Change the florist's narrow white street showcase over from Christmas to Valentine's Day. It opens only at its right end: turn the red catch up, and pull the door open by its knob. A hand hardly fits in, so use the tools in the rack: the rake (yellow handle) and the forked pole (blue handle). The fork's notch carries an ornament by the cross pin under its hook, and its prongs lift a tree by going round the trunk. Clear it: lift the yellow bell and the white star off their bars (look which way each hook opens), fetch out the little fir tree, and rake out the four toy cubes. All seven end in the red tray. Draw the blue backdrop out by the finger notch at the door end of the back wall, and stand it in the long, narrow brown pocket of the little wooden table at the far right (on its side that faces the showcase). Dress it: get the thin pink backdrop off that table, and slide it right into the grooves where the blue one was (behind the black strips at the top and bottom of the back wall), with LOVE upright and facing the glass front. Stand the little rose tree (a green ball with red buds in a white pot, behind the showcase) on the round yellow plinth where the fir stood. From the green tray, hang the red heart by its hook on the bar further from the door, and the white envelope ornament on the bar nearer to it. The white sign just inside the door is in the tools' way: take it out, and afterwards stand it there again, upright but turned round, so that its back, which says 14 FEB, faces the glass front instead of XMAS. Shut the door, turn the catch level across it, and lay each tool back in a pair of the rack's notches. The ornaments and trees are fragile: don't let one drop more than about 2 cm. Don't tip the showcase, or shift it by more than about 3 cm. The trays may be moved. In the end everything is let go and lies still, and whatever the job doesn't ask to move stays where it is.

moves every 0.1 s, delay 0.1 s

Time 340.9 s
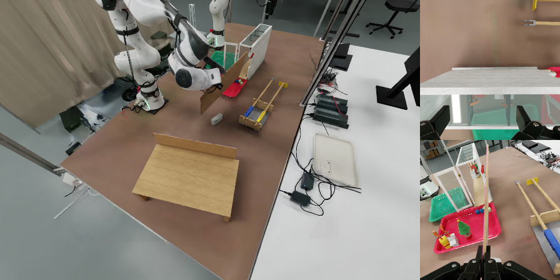C554 R513644461538560571579519442005e405549481 L603619608500600501449501414087e531548704

R537507565478490495495
R533506557481492495495
R523507539488495495495
R517509526494498496495
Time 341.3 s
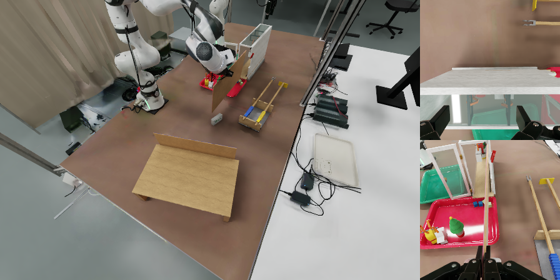C554 R523647480532571562586505449005e405548489 L603619608500600501449501414087e531548704

R511509514499501497495
R509509508501502497495
R509506507503502497495
R510505507503502497495
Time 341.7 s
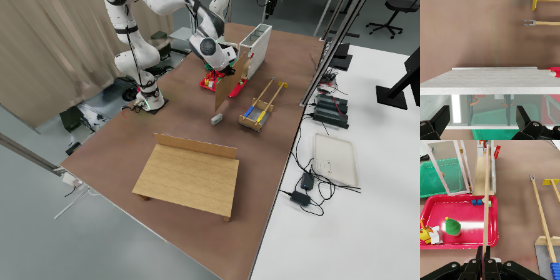C554 R525650485532573560587501451005e406548490 L603619608500600501449501414087e531548704

R509501506503502497495
R508499504502502498495
R506497503502502498495
R506497503502502498495
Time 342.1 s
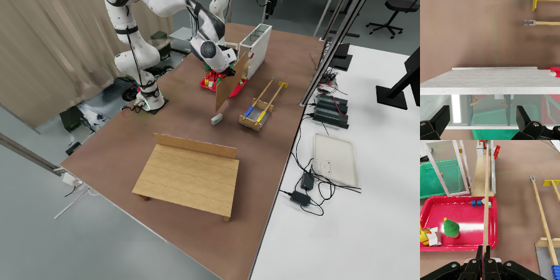C554 R526652486533572561587501451005e407548489 L603619608500600501449501414087e531548704

R506496503502502498495
R506496503502502498495
R505497502
R503498501
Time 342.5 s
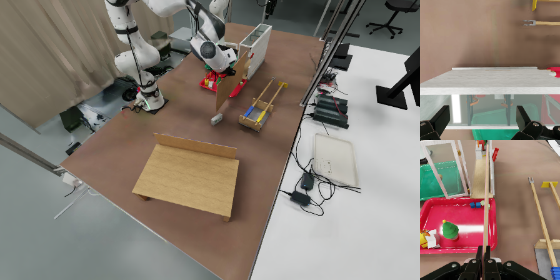C554 R527651487535571561587501450005e407548489 L603619608500600501449501414087e531548704

hold
hold
hold
hold
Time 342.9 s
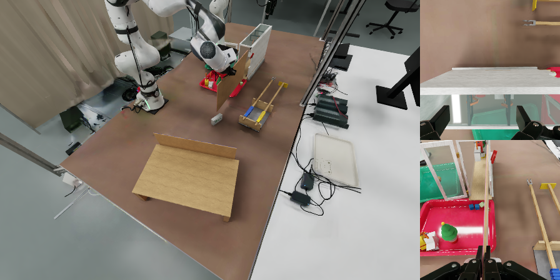C554 R528651487535571561586500450005e407548489 L603619608500600501449501414087e531548704

R503501507499500499495
R507501514499499498495
R509502520
R510502523499499497495
R510501521
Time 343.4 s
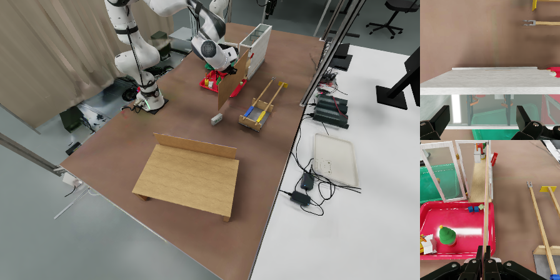C554 R530651492537570561587498450005e407548489 L603619608500600501449501414087e531548704

R509501519
R509501517
R510501516
R511500516
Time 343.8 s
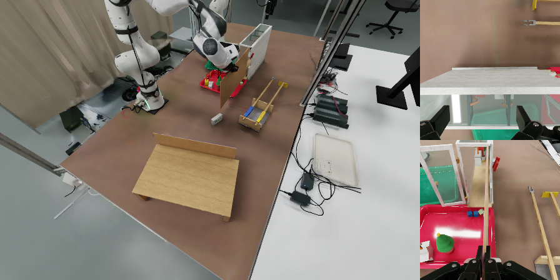C554 R532651497537570561587496451005e408549490 L603619608500600501449501414087e531548704

R512499516
R516498510
R519496504
R519497498
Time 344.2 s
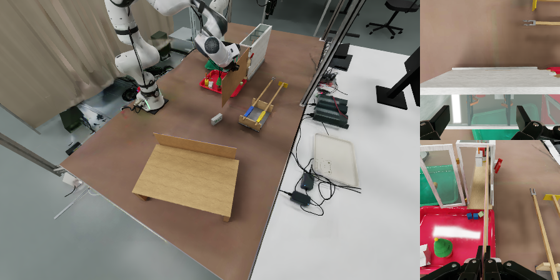C554 R535652501538570560587495451005e409549489 L603619608500600501449501414087e531548704

R519500495
R513506496500500503495
R510510498500501503495
R507511500499501503495
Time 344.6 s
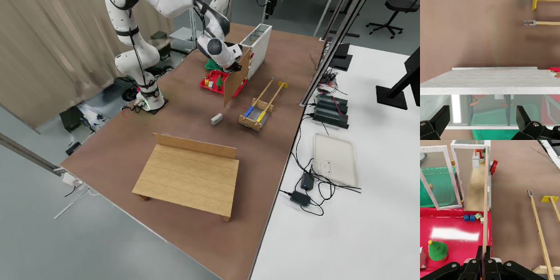C554 R538654500538570561587495451005e412550485 L603619608500600501449501414087e531548704

R504511502499501503495
R503509502498501503495
R501507502498501503495
R500505500498501502495
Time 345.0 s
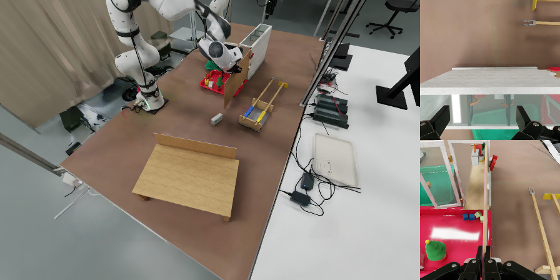C554 R539657501537570561587496451005e414550483 L603619608500600501449501414087e531548704

R500503499498501502495
R500503499498501502495
R500503499498501502495
R500503499498501502495
R500503499498501502495
R500503499498501502495
R499503499
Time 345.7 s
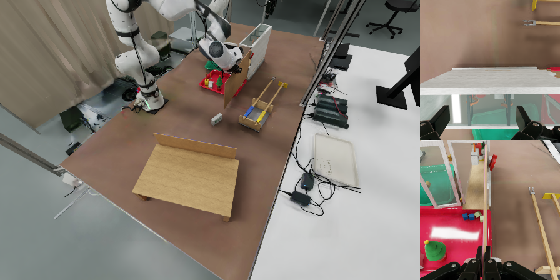C554 R539657502537570561587496451005e414550483 L603619608500600501449501414087e531548704

R499503499
R499503499
R499503499
R499503499
R499503499
R501501501
R502500503497501502495
R503498505497501503495
R504496507497502503495
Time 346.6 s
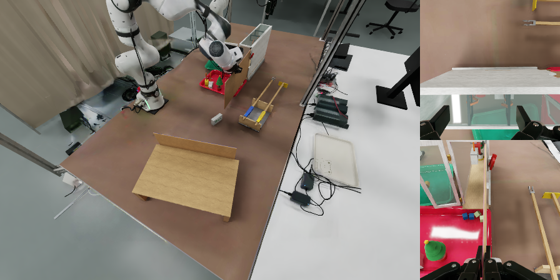C554 R539657502537571560587496451005e414550483 L603619608500600501449501414087e531548704

R505494509497502503495
R505492509497502502495
R504491509497501502495
R504489508497501502495
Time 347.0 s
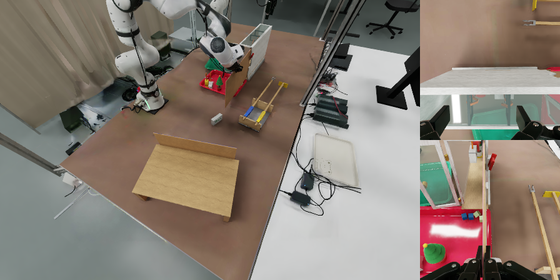C554 R540657505537573558586496450005e414550484 L603619608500600501449501414087e531548704

R503489507497501502495
R502488506498501502495
R501490503
R500491500
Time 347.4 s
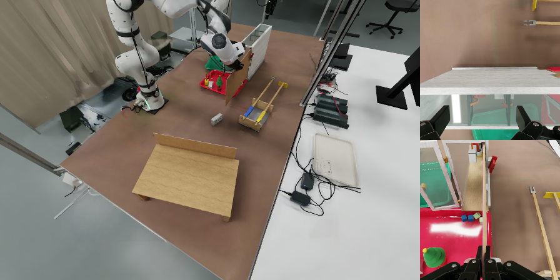C554 R541656507536574556586496449005e414550485 L603619608500600501449501414087e531548704

R499492499
R499492498
R499492498
R498492498
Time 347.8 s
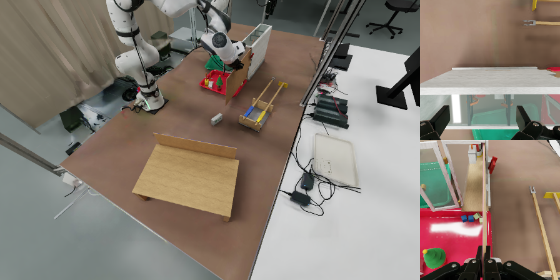C554 R541655508536575556586496449005e414550485 L603619608500600501449501414087e531548704

R498494498
R498495498
R499497499
R499498499
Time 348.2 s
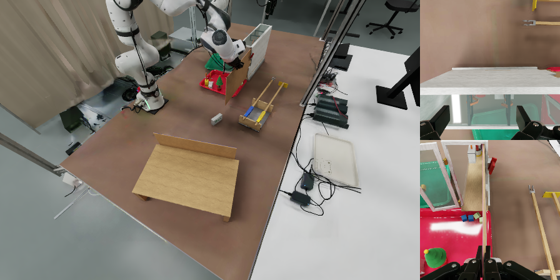C554 R541654508536575555586496449005e413550486 L603619608500600501449501414087e531548704

hold
hold
hold
hold
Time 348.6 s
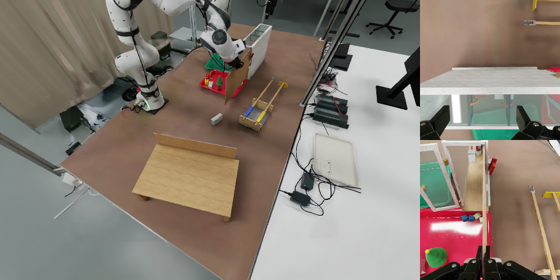C554 R541653507536575555586497449005e413550487 L603619608500600501449501414087e531548704

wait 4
R504500505
R507499510499499500495
R510498516
R512498521498500501495
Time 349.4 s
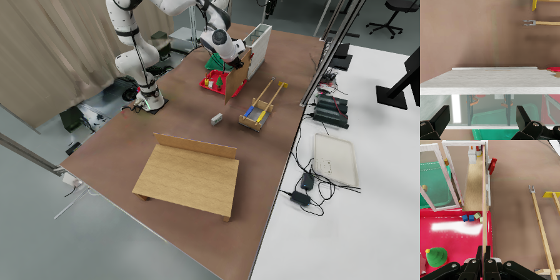C554 R541653507536576555586496449005e413550487 L603619608500600501449501414087e531548704

R515499526
R518501528
R520503530
R521505530
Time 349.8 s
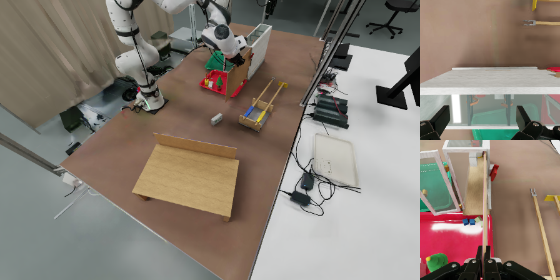C554 R543651513535577554586497449005e413550487 L603619608500600501449501414087e531548704

R522506531
R523507531
R523507531
R523507532
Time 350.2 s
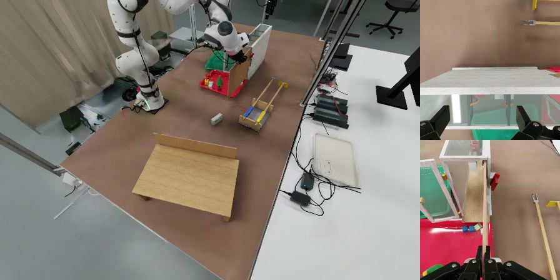C554 R547651520535577554586497449005e417551485 L603619608500600501449501414087e531548704

R523506532
R523506532
R523506532
R523506532
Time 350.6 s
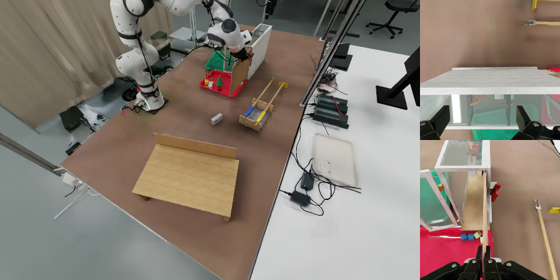C554 R552651527534577554586497449005e421553483 L603619608500600501449501414087e531548704

R523506532
R523506532
R524506533
R524506534
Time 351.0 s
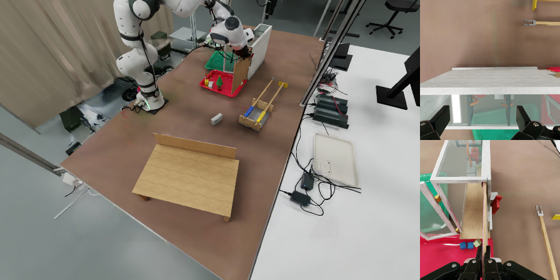C554 R556651534534577553586497449005e426555482 L603619608500600501449501414087e531548704

R525506536
R525505537
R525505537
R524505536
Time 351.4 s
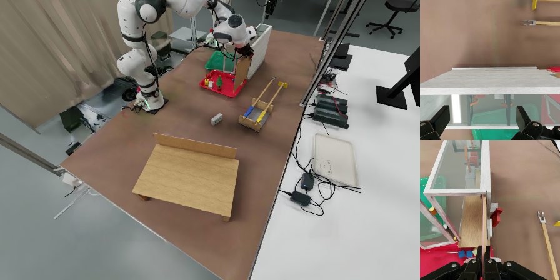C554 R560651540534578553586497449005e431557482 L603619608500600501449501414087e531548704

R520505529
R516504522
R512504516
R509504512
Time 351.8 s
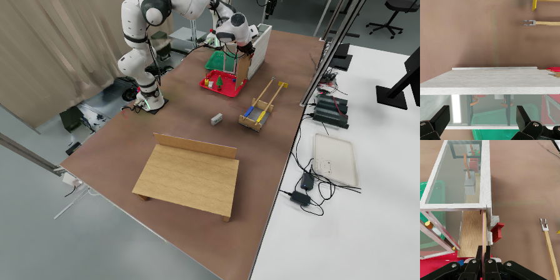C554 R563651546534577554586498450005e435560482 L603619608500600501449501414087e531548704

R508504510500500499523
R508504510500500499523
R507504509500500499522
R504506506500500499513
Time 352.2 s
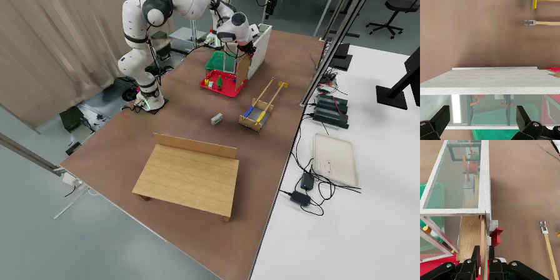C554 R565651548534577554586497449019e436560482 L603619608500600501449501414087e531548704

R501506502
R499504499
R498502498
R498500498
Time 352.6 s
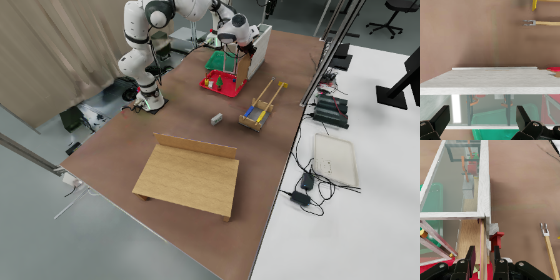C554 R566653549535577554586497449028e437561482 L603619608500600501449501414087e531548704

R498499499
R498499499
R498499499
R498499499
R490490487501500499500
R482481474502500499500
R471472458504499498500
R459468446505499498500
R449478437506498498488
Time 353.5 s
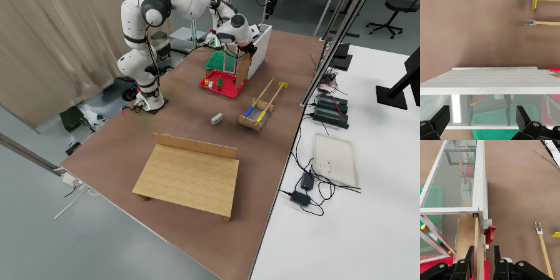C554 R564648542537574557586497448028e433559481 L603619608500600501449501414087e531548704

R444489430505499497488
R441505428506499496478
R440516431506499496488
R447537444508499496485
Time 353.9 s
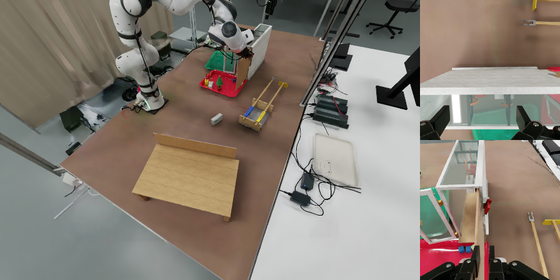C554 R551645518539567563586499448006e419552481 L603619608500600501449501414087e531548704

R456552455509499495494
R467566471510498494500
R476574482512498494500
R490566497512498494500
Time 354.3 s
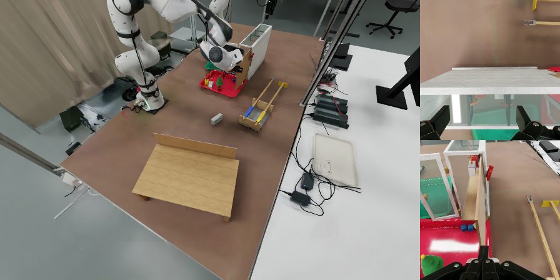C554 R539662504541562567586499449000e418553477 L603619608500600501449501414087e531548704

R502557506511499495500
R512536515508500495500
R519518521505500496500
R521504522503501496500
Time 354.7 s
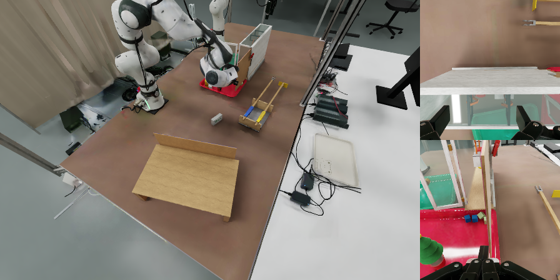C554 R537678505541555573587502450000e425558466 L603619608500600501449501414087e531548704

R521497522502501497500
R517495519501501497500
R513495515
R510496510
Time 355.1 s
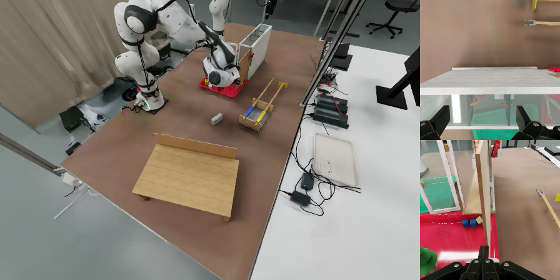C554 R541678509541555573587501450000e428560465 L603619608500600501449501414087e531548704

R508497506502501498500
R507498505502501498500
R507498505502501498500
R506498504
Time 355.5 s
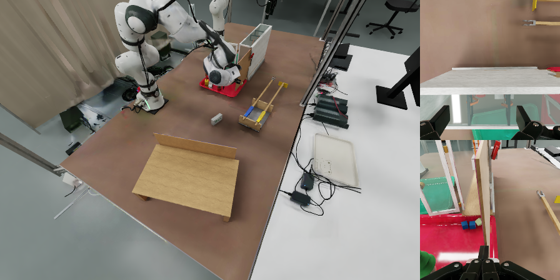C554 R542677510542555573587500450000e429561465 L603619608500600501449501414087e531548704

R504499503
R502499501
hold
hold
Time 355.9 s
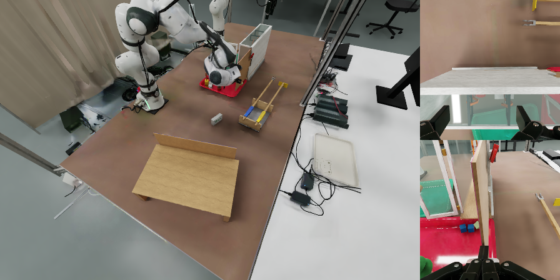C554 R543677511543553573586500450000e430561464 L603619608500600501449501414087e531548704

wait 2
R500500502
R502501504
R506501511
R510501517
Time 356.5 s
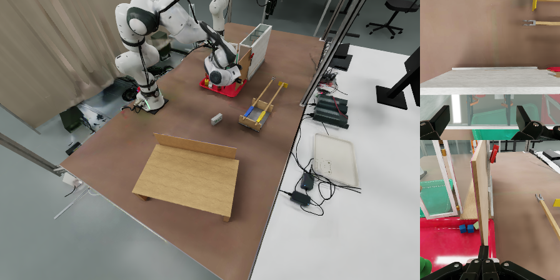C554 R543677512543553573586499450000e430562464 L603619608500600501449501414087e531548704

R516501525
R519501530
R522502533
R522502534
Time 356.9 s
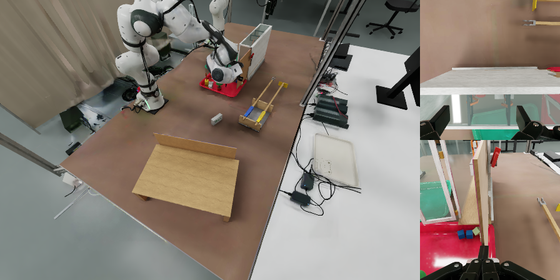C554 R547677518543553573587498450000e433563464 L603619608500600501449501414087e531548704

R523502533
R524502533502502503500
R524502532502502503500
R524501532502502503500
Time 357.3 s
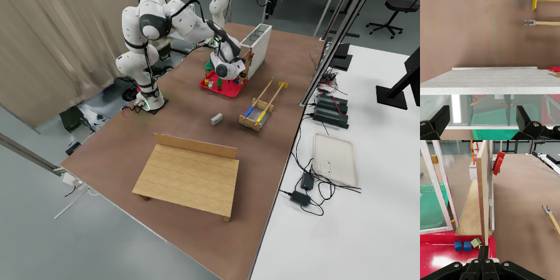C554 R553677528543553573587498451000e438566466 L603619608500600501449501414087e531548704

R524501533501502502500
R525501533
R525501533
R525502533502501502500
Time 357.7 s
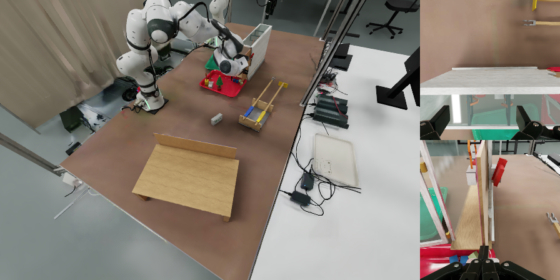C554 R559677539543553573587498450000e444570468 L603619608500600501449501414087e531548704

R525502532502501502500
R525503531
R523504527
R520505524
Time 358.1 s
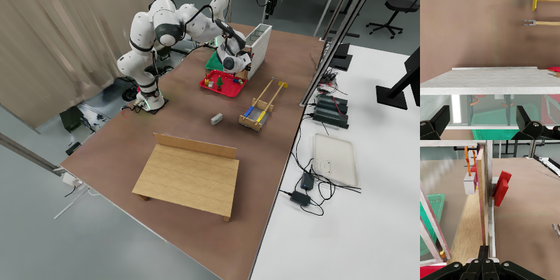C554 R564676548544552574587498450000e449574470 L603619608500600501449501414087e531548704

R517505518
R514505515
R512504512
R511504511
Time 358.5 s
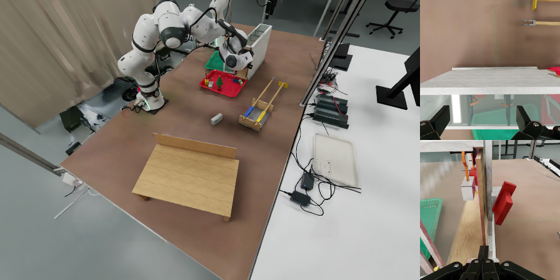C554 R568677554544551574586499450000e452577473 L603619608500600501449501414087e531548704

R509504510498500503500
R508504509498500503500
R506504506
R505503503
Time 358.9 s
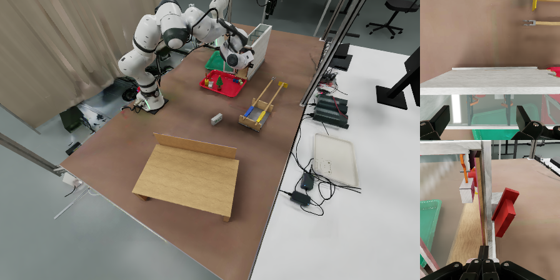C554 R569677557544552574586499450000e454578475 L603619608500600501449501414087e531548704

R504503501
R503503501
R503503501
R503503502
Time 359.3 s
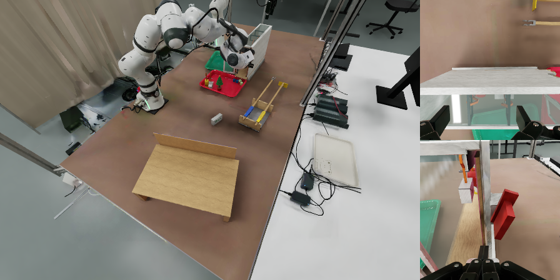C554 R570677557543552573586499449000e454579475 L603619608500600501449501414087e531548704

R502502502
R501501503
R500499503
R500498503
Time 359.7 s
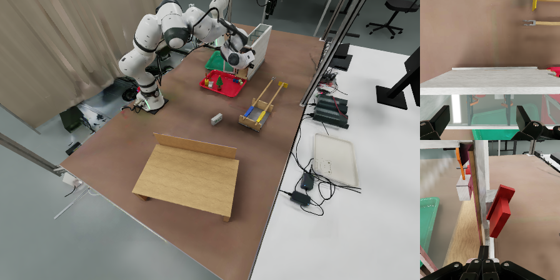C554 R571678557543554573586500449000e455579476 L603619608500600501449501414087e531548704

R500498504
R500498504
R500498503
R492493491
R484489479
R472488458506506508514
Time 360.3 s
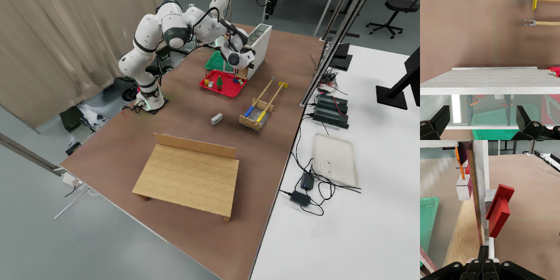C554 R571678557543554573586500449000e454578476 L603619608500600501449501414087e531548704

R460488439511513516500
R449491423516520526508
R442494417519525532500
R437497418521528536504
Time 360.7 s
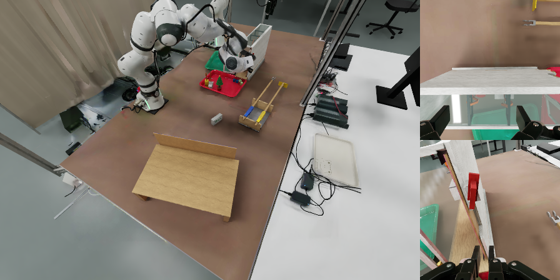C554 R566676542544553573577520439012e448573471 L603619608500600501449501414087e531548704

R435499420522530538506
R434500422523530538511
R433501423523531538500
R434501424523532537511
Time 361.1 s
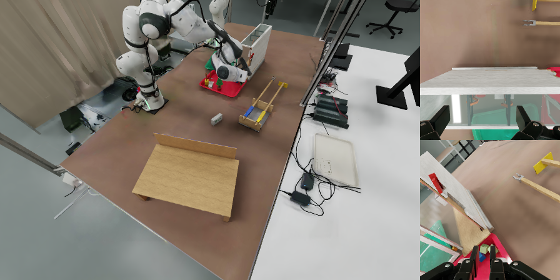C554 R552677516545553572537562431023e435564466 L603619608500600501449501414087e531548704

R434501425524533536506
R434501427524534535511
R435501429525534535506
R435502431525535535511
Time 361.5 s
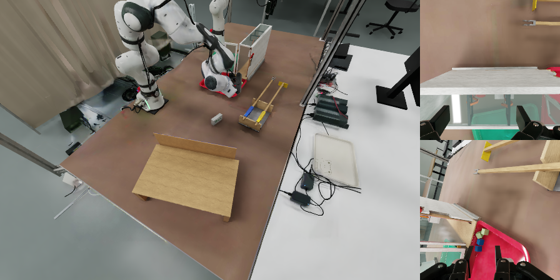C554 R538678492548554569488582445035e426559466 L603619608500600501449501414087e531548704

R435503433525535534506
R435506436525534534511
R435507438526534533505
R437510441526534533500
